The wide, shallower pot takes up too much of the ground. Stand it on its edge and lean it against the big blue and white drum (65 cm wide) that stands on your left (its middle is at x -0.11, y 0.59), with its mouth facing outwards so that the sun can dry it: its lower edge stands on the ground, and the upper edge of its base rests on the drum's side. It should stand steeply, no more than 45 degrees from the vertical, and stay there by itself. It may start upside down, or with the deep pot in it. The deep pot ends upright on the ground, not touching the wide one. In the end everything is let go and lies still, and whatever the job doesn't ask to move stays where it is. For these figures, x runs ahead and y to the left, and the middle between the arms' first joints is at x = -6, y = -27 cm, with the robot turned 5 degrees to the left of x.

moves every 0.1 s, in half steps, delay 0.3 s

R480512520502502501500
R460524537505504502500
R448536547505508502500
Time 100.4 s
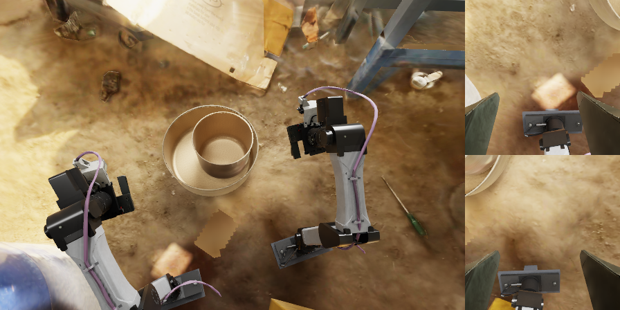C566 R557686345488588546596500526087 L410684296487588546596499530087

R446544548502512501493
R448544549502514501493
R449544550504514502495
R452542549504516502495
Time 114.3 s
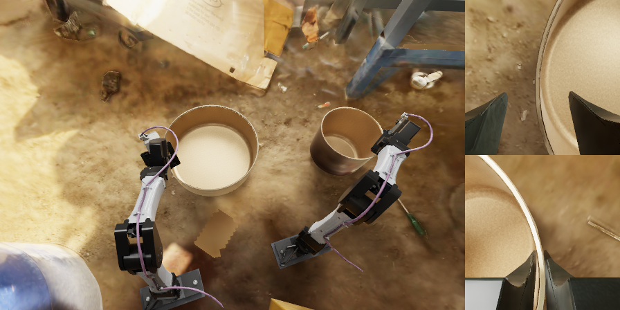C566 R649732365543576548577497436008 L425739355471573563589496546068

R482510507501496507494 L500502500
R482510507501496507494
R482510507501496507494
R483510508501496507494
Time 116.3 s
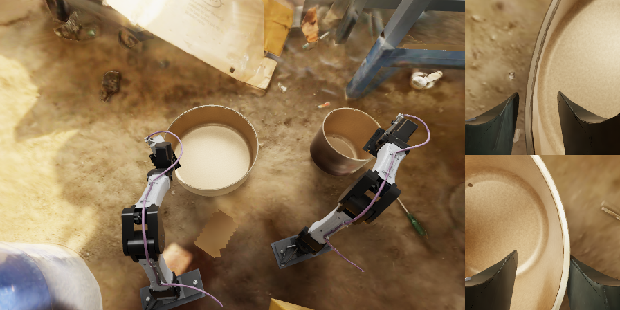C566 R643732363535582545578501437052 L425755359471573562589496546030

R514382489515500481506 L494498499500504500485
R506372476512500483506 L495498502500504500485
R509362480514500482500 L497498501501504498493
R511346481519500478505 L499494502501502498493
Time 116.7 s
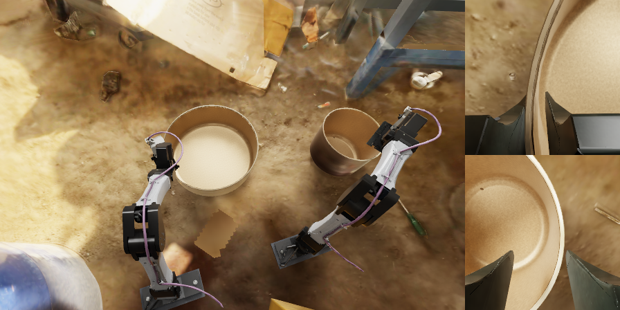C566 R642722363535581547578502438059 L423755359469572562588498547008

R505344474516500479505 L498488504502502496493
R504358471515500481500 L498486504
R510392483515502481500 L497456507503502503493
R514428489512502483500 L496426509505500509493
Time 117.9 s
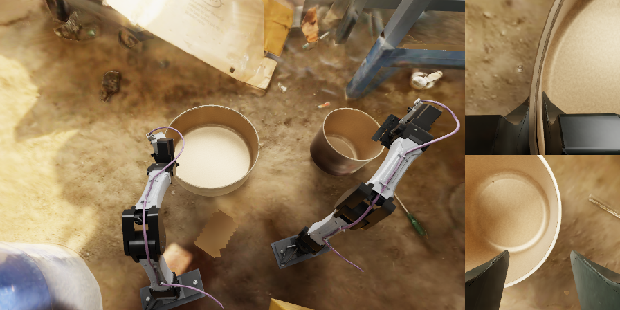C566 R639705359536580548578502438067 L424746357465574557589507545008

R518458488506502487500 L465362504515496524493
R518458488506502487500 L459348499515494526493
R518458488506502487500 L456336496513494530493
R515460491506502487500 L461348500515494526493
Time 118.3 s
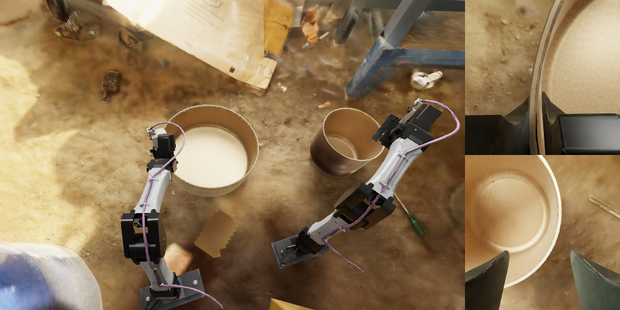C566 R639705359536580548578502438067 L423739357460573555588516544008

R514460493505502489500 L463360503518494523493
R512464492504502491500 L460352496515494526493
R510470491504502491500 L465362495516494523493
R509478491501502492500 L458348492514494528493
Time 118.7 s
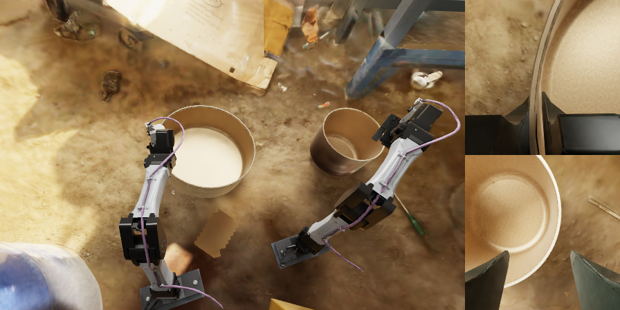C566 R639704359536580549578502438067 L420731355454572551587525543008

R507480490501502494500 L455338484510492533493
R508480488501502494500 L458350490514494528493
R509480491501502494500 L466370498518496523493
R509480491501502492500 L460372487514492524493
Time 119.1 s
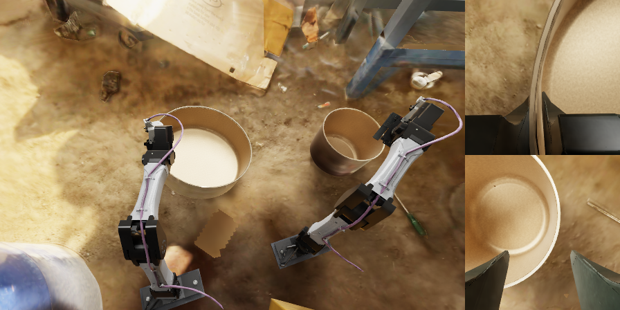C566 R639703360537579549578502438067 L417722353447571546584535542008

R509480491501502492500 L449352477507490529493
R509480491501502494500 L453362483512492527493
R509480491502502495500 L453370488512492527493
R509480491503502493500 L452376479508490526493
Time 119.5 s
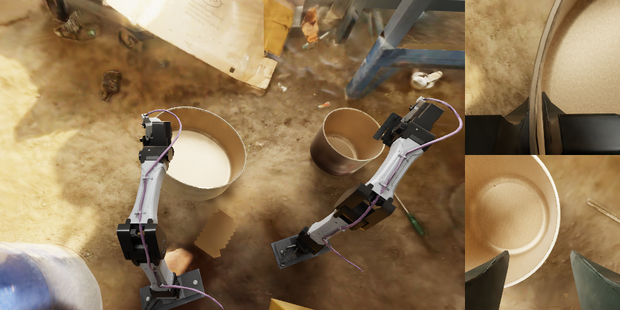C566 R639703360537579549578502438067 L414713350440568543580545541008

R509480491503502493500 L443358470507488529493
R509480491501502494500 L438356468509486530493
R507482490501502494500 L442376474511486525493
R507480490501502494500 L441380470511486525493
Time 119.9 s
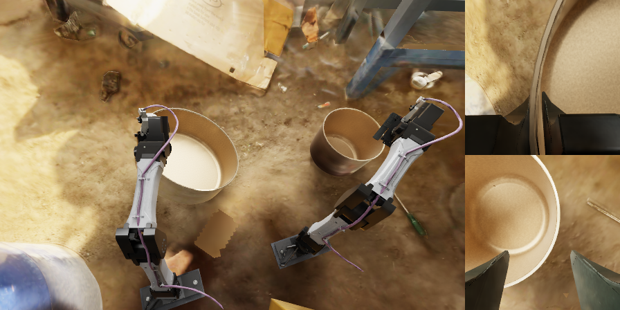C566 R639703360537579549578502438067 L410702348433563540574555538008

R509482491501502494500 L442378463509486524493
R509480491501502494500 L442372454507486525493
R509480491501502494500 L450382460510488522493
R509480491501502494500 L445384456512486523493
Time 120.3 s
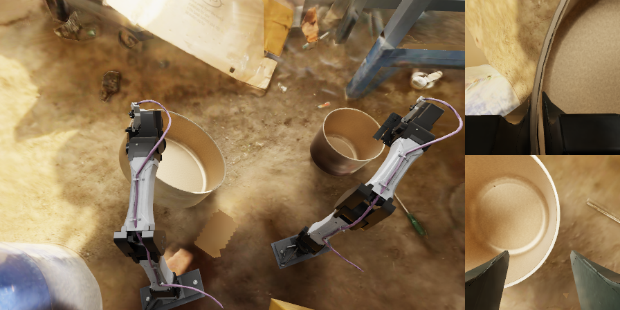C566 R639703360537579549578502438067 L403692344425557534566565537008

R509482491502502495500 L442386448509486524493
R509482491501502494500 L435384438504484526493
R509484491501502494500 L445394443505486524493
R508482492502502495500 L443394435505484524493
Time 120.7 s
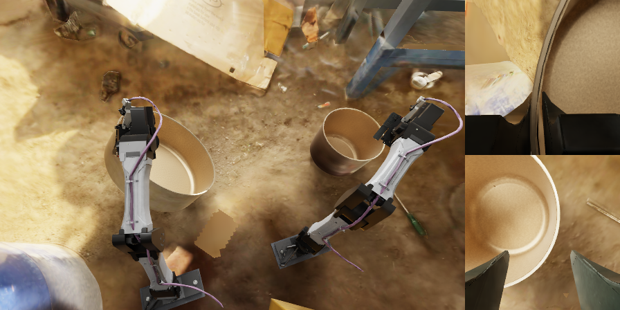C566 R639702360537579549578502438067 L397682340420552530560572536008

R508482492502500495500 L444394429507482525493
R506482492502500495500 L442386419507482525493
R506484492502502495500 L449390423507482523493
R506484492502502495500 L449382412509480524493
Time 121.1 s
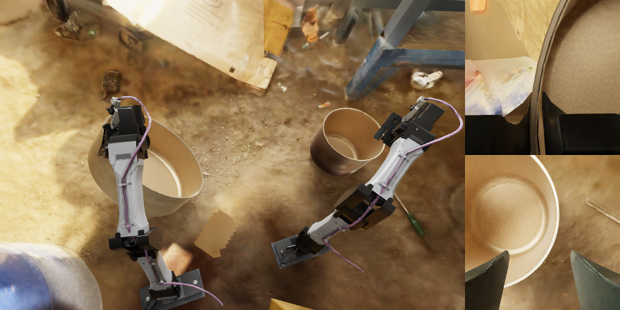C566 R639702360537579549578502438067 L390675335415547524553578535008

R506484492 L446378404510480526493
R506484492 L443380396508478526493
R506486492 L459390405509480524493
R506486492 L473390407510484522493
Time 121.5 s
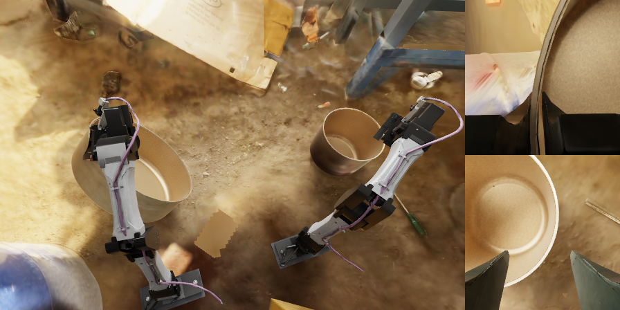C566 R639702359538579549578501438067 L382670330411543518546582534008

R506486492 L472390396510482522493
R506486492 L479398405513484519493
R506486492 L465400386509480519493
R505488494 L457404376502476521493
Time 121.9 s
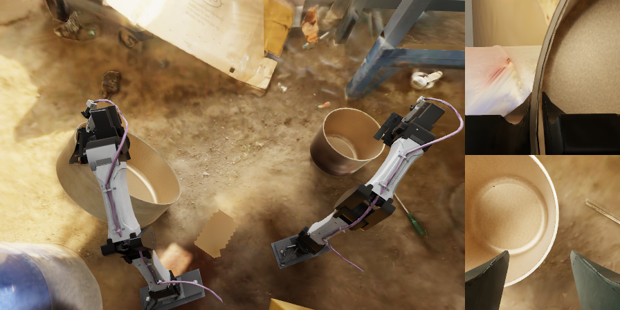C566 R639702359538578549578501438067 L376667325409539512541585533008

R506494496 L468410390503480519493
L480410402503482519493
L483414396506482520493
L477418380509480519493
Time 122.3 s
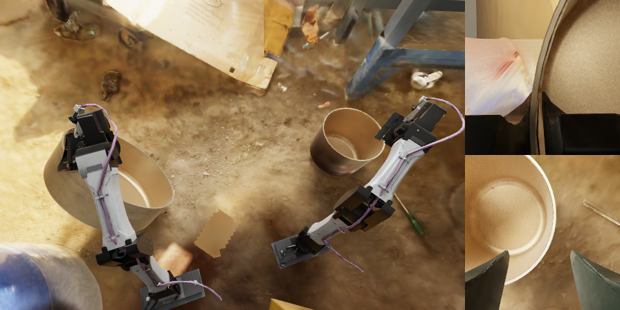C566 R640700358539577550578501437067 L369665317407538504537587533008

L472418365507478518493
L485414382505482518493
L491420382505484518493
L491432378506484516493
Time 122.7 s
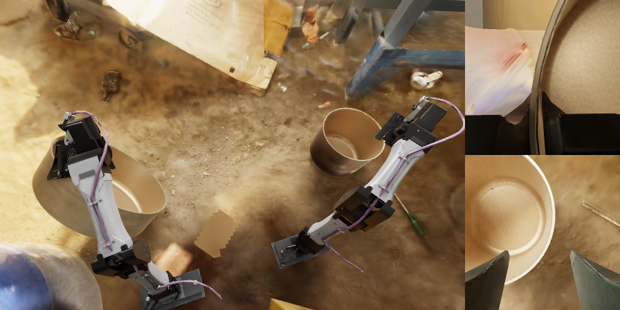C566 R640700358540577550578500437067 L364665309407536498533588534008

L495434388507486514493
L496436380505484513493
L500442377506484516493
L501456395510488513493
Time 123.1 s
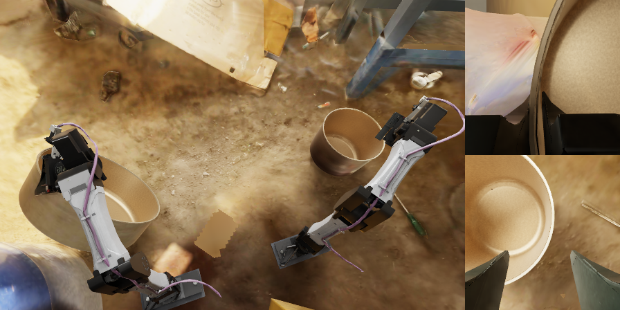C566 R640700358540577550578500437067 L360665298406534492530589534008

L503462414510490511493
L502468435512496508493
L499474449513500506493
L494484454514500502493
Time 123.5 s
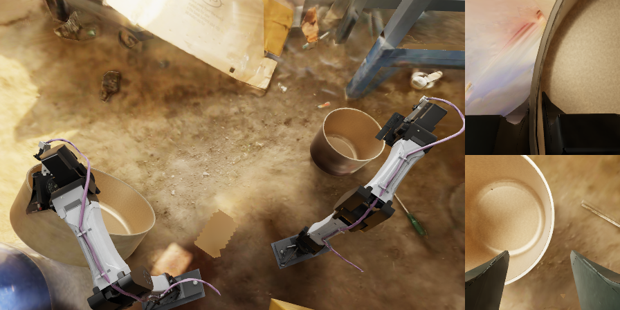C566 R640700358540577550578500437067 L358668287407534487528590535008

L492490459512500499493
L494490469511500500493
L493492471511500500493
L494494473512502499493
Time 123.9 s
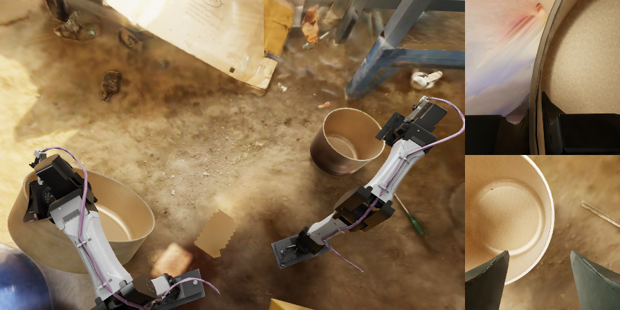C566 R640700358540577550578500437067 L357669283407535489529588538008

L495494476510502498493
L498496486507500499493
L497500492
L495504496504498500493
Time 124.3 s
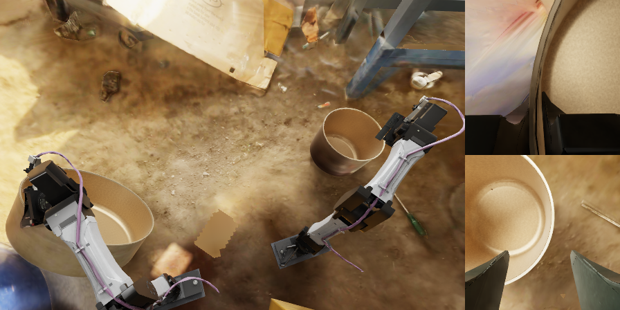C566 R640700358540577550578500437067 L355669280407537490530587539008

L495508498
L495510498
L495510498
L495510498
L495510498
L495510496
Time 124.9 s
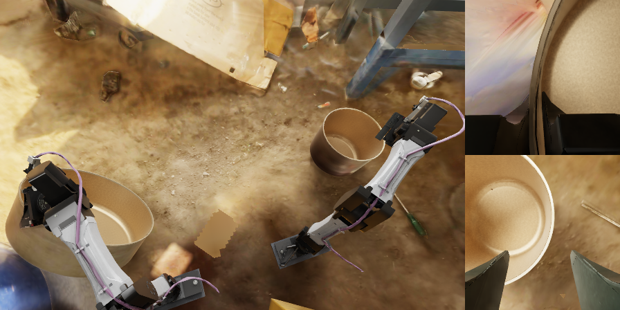C566 R640700358540577550578500437067 L355669280407536490530587539008

L495510496
L495510496
L495510496
L495510496
L495510496
L497508497
L497510497
L497508497
L497510497
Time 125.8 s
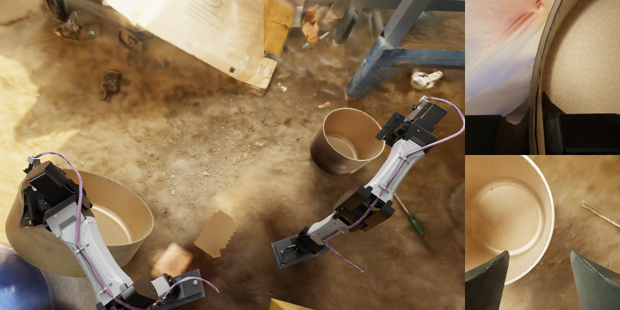C566 R640700358540577550578500437067 L355669280407536490530587539008

L497506497505498498514
L498502495
L498500495505498498518
L498494495503500499507
L509486509503500499512
L522480521501500498509
L534466532504504502514
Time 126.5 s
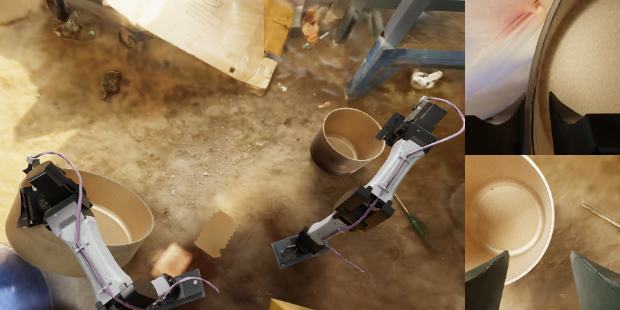C566 R640700358540577550578500437067 L355670281407536490529586541027

L545450537508508506509
L561430531510518507516
L569418526512528508511
L570432529508534506515
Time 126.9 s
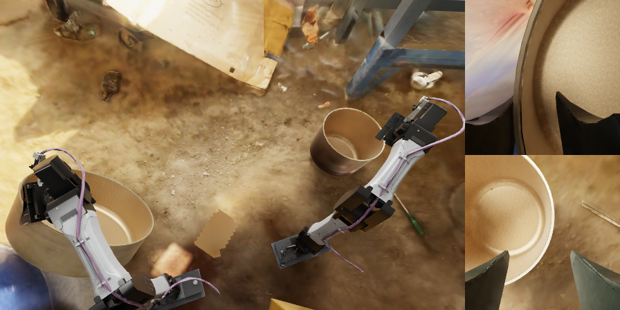C566 R640700358540577550578500437067 L359670286408539491534586538044

L565442520506536505510
L553450513505534504506
L544460509503532503510
L540470509499528502509
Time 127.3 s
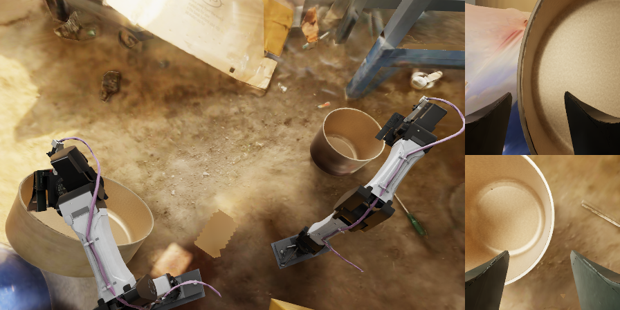C566 R640700358540577550578500437067 L369664293408538507538586535064

L535474509497526501505
L531474505500524500500
L529472500502522501500
L527470499504520502500
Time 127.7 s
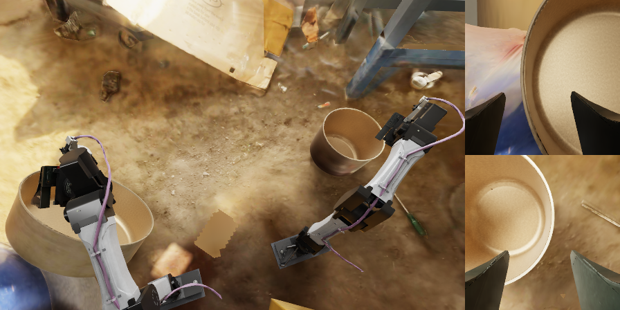C566 R640700358540577550578500437067 L374661297409538519542586530073

L523472497503518503500
L514478498501510503500
L506484496499504502500
L505484494
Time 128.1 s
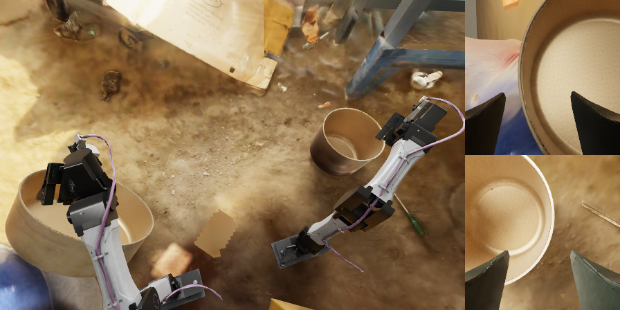C566 R640700358540577550578500437067 L377661299411538525544586527073

L505484494
L505484494
L505484494
L505484494
L505484494
L504484495
L502484495
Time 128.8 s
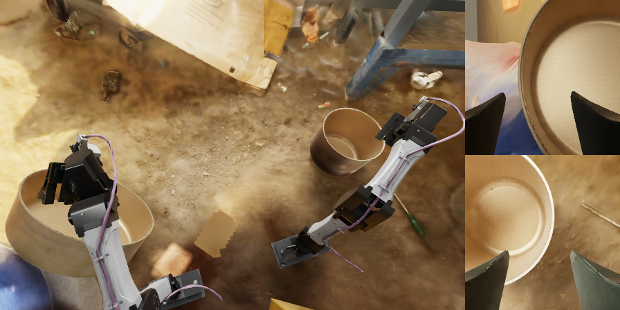C566 R640700358540577550578500437067 L377661299411538526544586526073

L502488495
L502490495
L502492496
L502490496
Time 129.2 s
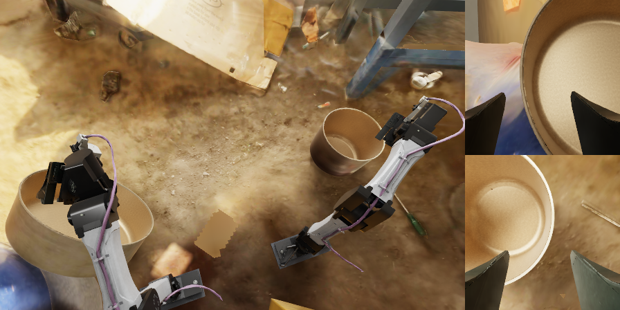C566 R640700358540577550578500437067 L377660299411538526544586525073

L502492495
L502490496
L502492496
L502492495
L502492496
L502492496
L502492496
L502492496
L502492496
L502492496
L502494496
L502496496
L502496496
L502496496
L502496496
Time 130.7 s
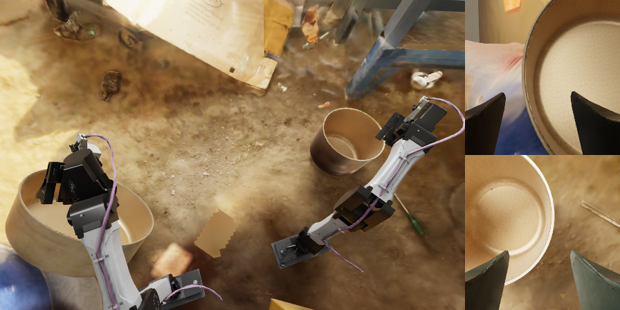C566 R640700358540577550578500437067 L377659299411538526544586525073

L502496496
L502496496
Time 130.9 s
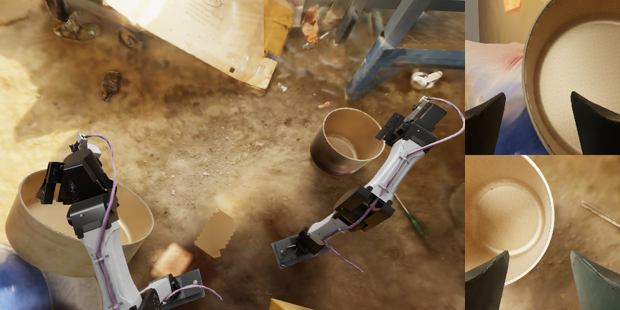C566 R640700358540577550578500437067 L377659299411538526544586525073

done
